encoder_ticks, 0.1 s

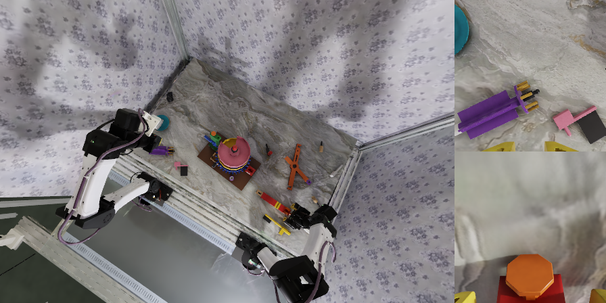R joints -25 94 53 -54 -14 70, 232 -369 23, 1 25 -97, -99 10 2, 55. L joints 5 62 79 -84 2 5, 206 321 253, 39 1 -92, 3 -100 1, 13. Camera 168 -44 942, 20 11 -97, 50 -87 0
1759,3118,2645,1431,1887,2840,55,2102,2757,2947,1092,2072,2102,13

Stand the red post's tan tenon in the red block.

1767,3116,2620,1464,1884,2840,56,2102,2757,2947,1092,2072,2102,12
